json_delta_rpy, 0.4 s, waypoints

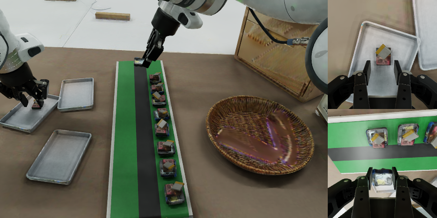R 700 19 111, -1 42 -91, -100 -4 0, 36. L 580 346 30, 24 2 -97, 2 -100 -2, 42. Camera 6 -17 516, 75 -3 -66, -1 -100 3

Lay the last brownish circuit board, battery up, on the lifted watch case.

{"right": {"position": {"x": -0.1, "y": 0.0, "z": 0.0}, "grip": 0.00}, "left": {"position": {"x": 1.2, "y": -2.2, "z": -12.5}, "rotation": {"roll": -0.9, "pitch": 0.0, "yaw": 0.4}}}
